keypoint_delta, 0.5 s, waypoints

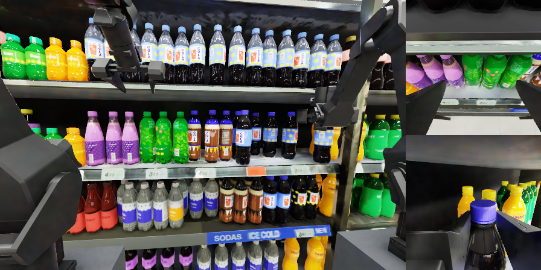R 541 -21 622, 68 -6 73, 73 0 -69, 26. L -212 -93 470, -7 64 77, 100 0 9, 86. Camera 194, 0 11 99, 100 -1 0

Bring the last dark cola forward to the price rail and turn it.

R525500485436500533476499534 L500500500
